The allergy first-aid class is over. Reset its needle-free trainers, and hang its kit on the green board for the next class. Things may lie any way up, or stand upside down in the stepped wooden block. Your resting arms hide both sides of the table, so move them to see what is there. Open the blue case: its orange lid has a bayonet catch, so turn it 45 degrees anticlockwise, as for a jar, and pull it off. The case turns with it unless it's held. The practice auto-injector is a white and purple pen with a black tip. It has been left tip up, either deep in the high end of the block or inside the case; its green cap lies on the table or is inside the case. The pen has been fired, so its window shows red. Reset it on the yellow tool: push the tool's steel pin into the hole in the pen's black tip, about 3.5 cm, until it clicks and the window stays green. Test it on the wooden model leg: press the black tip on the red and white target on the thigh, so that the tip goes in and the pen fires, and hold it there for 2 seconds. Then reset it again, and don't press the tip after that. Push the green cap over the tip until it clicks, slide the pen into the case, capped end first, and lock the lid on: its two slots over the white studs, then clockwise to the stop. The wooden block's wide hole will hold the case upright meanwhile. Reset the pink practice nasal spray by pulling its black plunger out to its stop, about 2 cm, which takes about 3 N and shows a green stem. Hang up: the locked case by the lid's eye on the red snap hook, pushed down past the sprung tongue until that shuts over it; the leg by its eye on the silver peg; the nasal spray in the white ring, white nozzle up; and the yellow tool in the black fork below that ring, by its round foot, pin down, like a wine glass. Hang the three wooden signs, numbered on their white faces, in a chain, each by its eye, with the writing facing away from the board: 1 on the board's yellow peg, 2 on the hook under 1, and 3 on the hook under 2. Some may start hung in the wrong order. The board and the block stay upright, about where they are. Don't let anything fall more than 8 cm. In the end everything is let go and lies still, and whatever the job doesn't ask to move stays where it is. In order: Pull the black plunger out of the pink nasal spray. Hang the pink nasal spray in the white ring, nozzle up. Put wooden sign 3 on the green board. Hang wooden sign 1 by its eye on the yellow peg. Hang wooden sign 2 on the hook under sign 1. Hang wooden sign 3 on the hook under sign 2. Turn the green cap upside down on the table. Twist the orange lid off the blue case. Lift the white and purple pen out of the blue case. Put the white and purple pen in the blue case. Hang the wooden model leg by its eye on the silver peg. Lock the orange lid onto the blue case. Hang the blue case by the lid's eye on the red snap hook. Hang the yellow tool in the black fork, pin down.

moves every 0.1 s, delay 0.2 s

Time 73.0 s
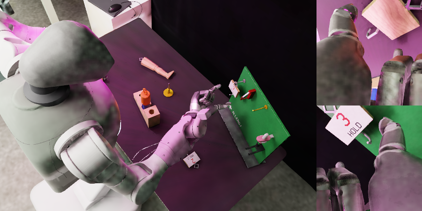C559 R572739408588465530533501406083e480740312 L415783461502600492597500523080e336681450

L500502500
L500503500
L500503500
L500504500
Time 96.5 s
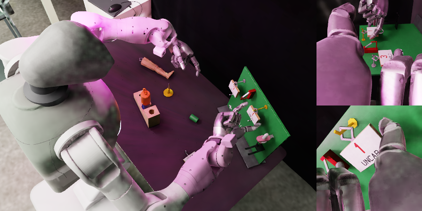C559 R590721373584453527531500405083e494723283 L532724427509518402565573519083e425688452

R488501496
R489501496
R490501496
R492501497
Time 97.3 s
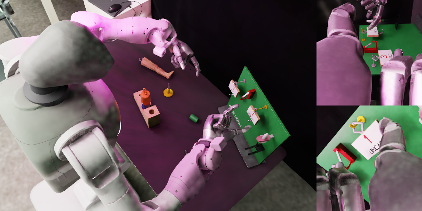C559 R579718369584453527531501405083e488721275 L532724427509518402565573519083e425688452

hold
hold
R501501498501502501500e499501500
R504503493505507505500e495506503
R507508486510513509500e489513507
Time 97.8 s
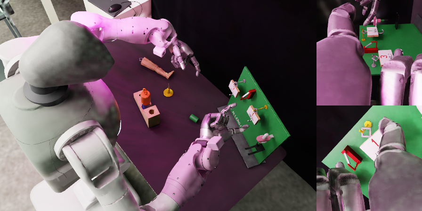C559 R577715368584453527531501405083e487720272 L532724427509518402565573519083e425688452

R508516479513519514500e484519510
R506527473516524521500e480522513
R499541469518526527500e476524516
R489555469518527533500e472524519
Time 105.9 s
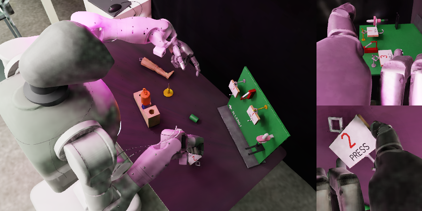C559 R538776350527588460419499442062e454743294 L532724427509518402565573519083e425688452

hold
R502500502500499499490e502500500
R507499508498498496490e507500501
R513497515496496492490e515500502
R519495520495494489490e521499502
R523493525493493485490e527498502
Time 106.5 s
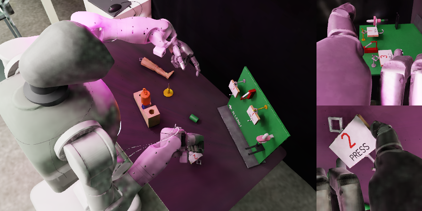C559 R540776352532586459420501440062e456743295 L532724427509518402565573519083e425688452

R527490528491491481490e532496502
R529486528490490478490e535493502
R531483528489489475490e538490502
R532481526488488473490e539487502
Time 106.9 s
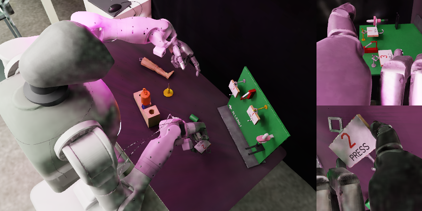C559 R552772365561566455432514428062e471740296 L532724427509518402565573519083e425688452

R531478523487488471490e539484501
R530476519487487469490e538481500
R529475513487487469490e536478498
R527475507486487469490e533476497
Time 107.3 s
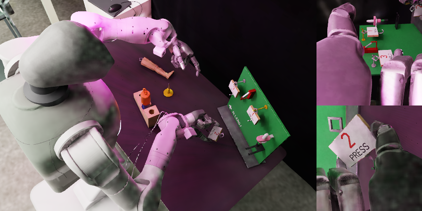C559 R563764375587529459452523415062e485735296 L532724427509518402565573519083e425688452

R525476503486486471490e529476495
R522478498487487473490e526476494
R519480493488488476490e522476494
R517483490488489479490e518478493
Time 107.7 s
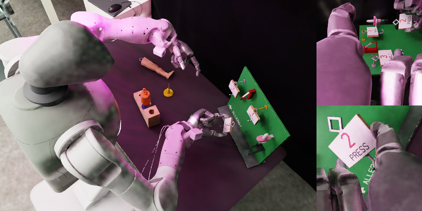C559 R575754378595479478482519404062e499725295 L532724427509518402565573519083e425688452

R514487489489490482490e514481494
R510489490491492486490e510485495
R507492492494495491490e507489496
R504496495497497495490e504493498
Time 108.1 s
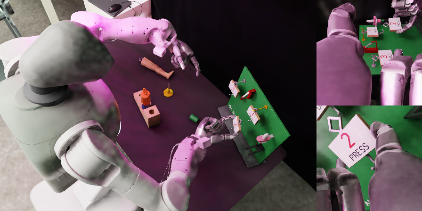C559 R581748373586449499502504400062e506716292 L532724427509518402565573519083e425688452

R502499498e501498499
hold
hold
hold
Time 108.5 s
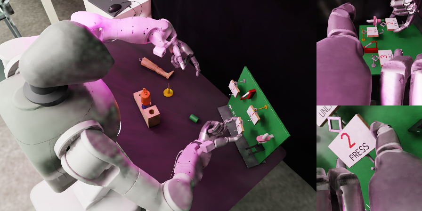C559 R583746371582443505506500400062e508714291 L532724427509518402565573519083e425688452

hold
R503499501
R507498501499501500490
R507498501
R504499501
R504500501
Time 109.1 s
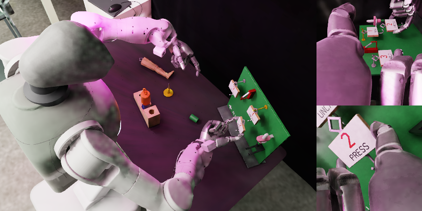C559 R585746372582443505505499400062e508714292 L532724427509518402565573519083e425688452

R506500501499500500490
R506499501
R505500500e496505500
R503500500499501500490e496506499
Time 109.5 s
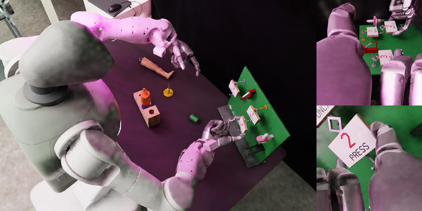C559 R587746372582443505505498400062e508714293 L532724427509518402565573519084e425688452

R502502500
R503501501
R504501501
R503501501
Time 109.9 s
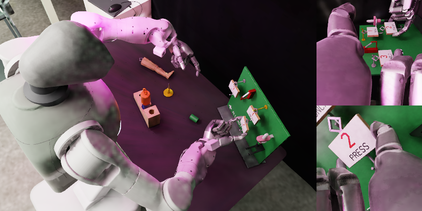C559 R588746372582443505504497400062e507715293 L532724427509518402565573519084e425688452

R503501501
R503501501
R502501501
R501502500
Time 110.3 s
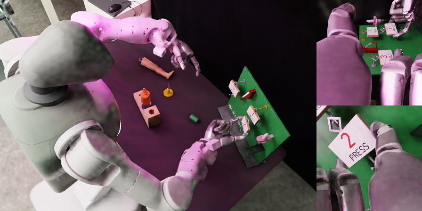C559 R590746373582443505504497400062e507716295 L532724427509518402565573519084e425688452

R502502500e495506501
R502503500e495507501
R501505500
R501503501
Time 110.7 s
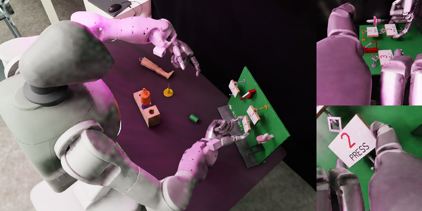C559 R590747373582443505504497400062e506717295 L532724427509518402565573519084e425688452

hold
hold
hold
hold
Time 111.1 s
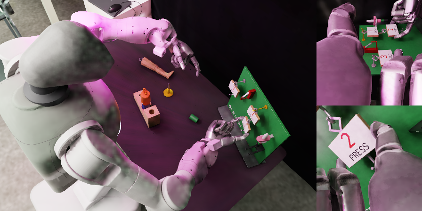C559 R591748373582443505504497400062e506718296 L532724427509518402565573519084e425688452

R500500500500500501526
R500500500500500501526
R501500499500500500519
hold
hold
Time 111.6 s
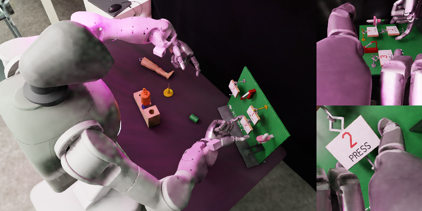C559 R591748373583444505504497400082e506718296 L532724427509518402565573519084e425688452

hold
hold
R495503499
R490507499
R489508499
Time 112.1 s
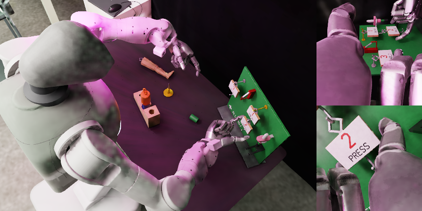C559 R590748373583444505505497400082e506718296 L532724427509518402565573519084e425688452

R488508500
R493505500
R492501500
R488499499
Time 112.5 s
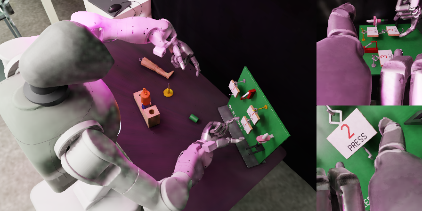C559 R586751373583444505505497400082e505719295 L532724427509518402565573519084e425688452

R487500498
R487499499e493503492
R492499499e494504494
R485487498
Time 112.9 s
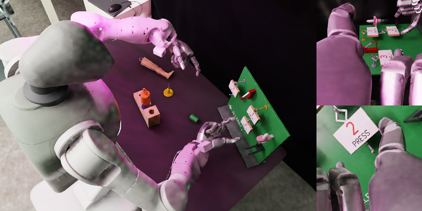C559 R581751373583444505505497400082e504718292 L532724427509518402565573519084e425688452

R474471498
R473465497
R473463497
R485480497
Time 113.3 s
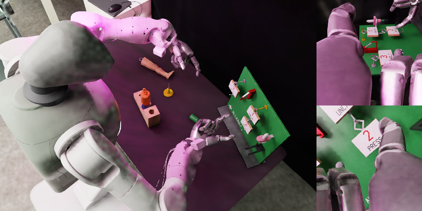C559 R572742372583444505505498400082e503715285 L532724427509518402565573519084e425688452

R498496498
hold
hold
R502501502500501502500e501501502
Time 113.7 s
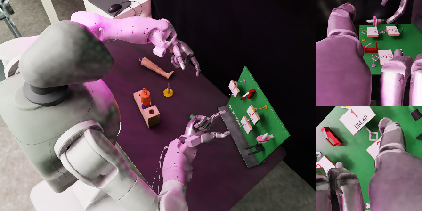C559 R567735372583444505505497400082e504710280 L532724427509518402565573519084e425688452

R509503509500501507500e502502505
R516504518499500512500e504502509
R519504525498499517500e507501512
R517504532498498520500e508501515
R512501539498495521500e509501517
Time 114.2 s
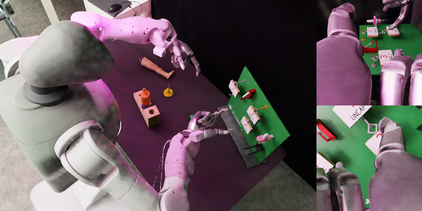C559 R572737377590457506505496400082e505711283 L532724427509518402565573519084e425688452

R506497542498492522500e509500518
R499492542499490520500e509499518
R493488541499489517500e508498517
R490486535499489513500e507497515
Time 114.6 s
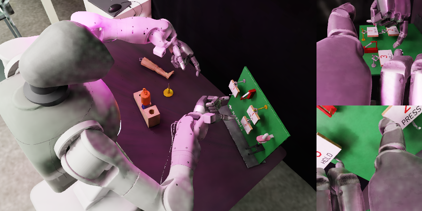C559 R576737394598489516515496401082e509711290 L532724427509518402565573519084e425688452

R490487526499491509500e505497511
R493492515499494505500e503499507
R497497506e501500502
hold
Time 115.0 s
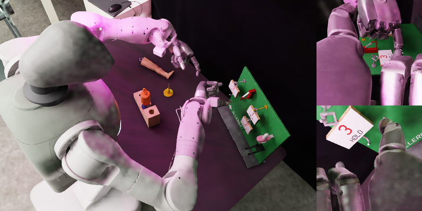C559 R572732407595507530530498405082e512710295 L532724427509518402565573519084e425688452

hold
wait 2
R504500501
R508500502
R509500503
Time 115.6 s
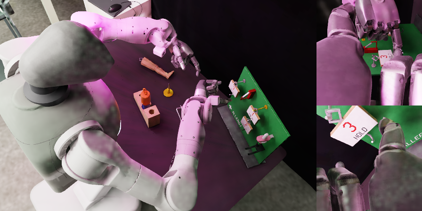C559 R572732408595508531531498405082e512710296 L532724427509518402565573519084e425688452

R507499503501500499500
R506499502e496509505
R506500502e495509505
R505501502
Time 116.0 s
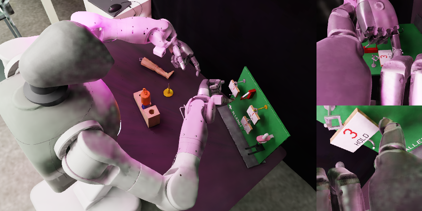C559 R576731409595507531531499405082e512710298 L532724427509518402565573519084e425688452

R505499502
R505500501
R504500501
R503499501
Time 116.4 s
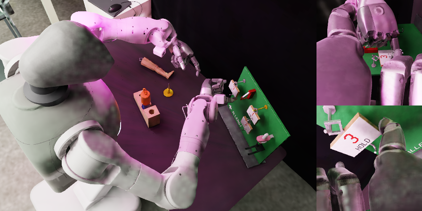C559 R578732410595507531531499405082e511712300 L532724427509518402565573519084e425688452

R503499501e496507503
R503499501501500499500e496508503
R503501501
R503500501
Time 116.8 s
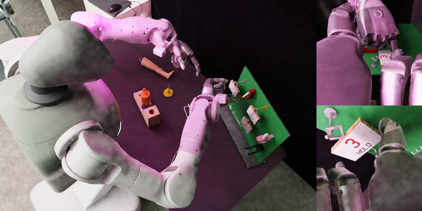C559 R580731410595507531531499405082e511713301 L532724427509518402565573519084e425688452

R503499502
R503499502
R503500501
R503500501
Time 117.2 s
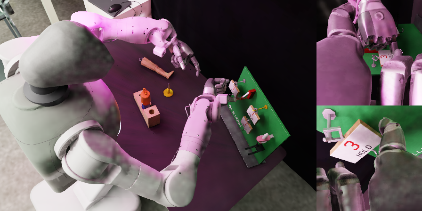C559 R581732411595506531531499405083e511714302 L532724427509518402565573519084e425688452

R503499501
R503499501
R502500501e497505502
R501500501501499499460e497505502
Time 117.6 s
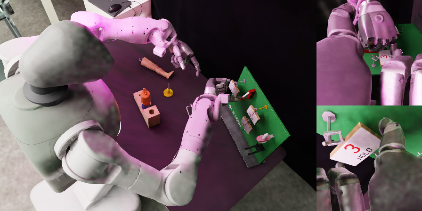C559 R582732411595506531531499405083e511714303 L532724427509518402565573519084e425688452

R500501500500499500460
R500499500500500500460
R500499500500500500460
R500500500500500500460
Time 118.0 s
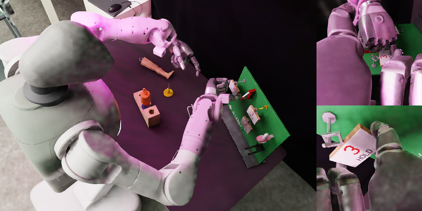C559 R583732411595506532532499405062e510715303 L532724427509518402565573519084e425688452

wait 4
R497497499
R493495497
R493497496
R495498497
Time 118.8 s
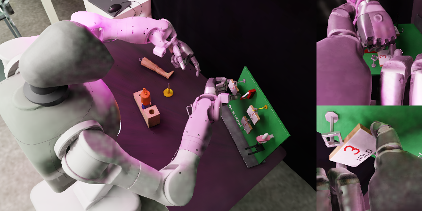C559 R581730411595506532532499405062e510715302 L532724427509518402565573519084e425688452

R495498498
R496499498
R497500498
R496500498
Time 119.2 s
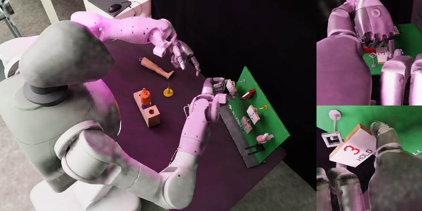C559 R579730410595506532532499405062e510715300 L532724427509518402565573519084e425688452

R496500498
R497500499
R497500499e496505499
R497500498e496505499
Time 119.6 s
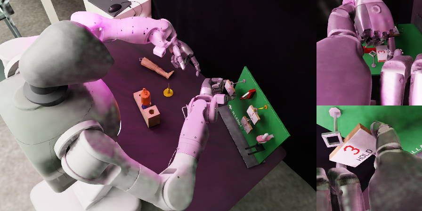C559 R577729410595506532532499405062e509715299 L532724427509518402565573519084e425688452

R496501499
R497501499
R498500499
R499500499
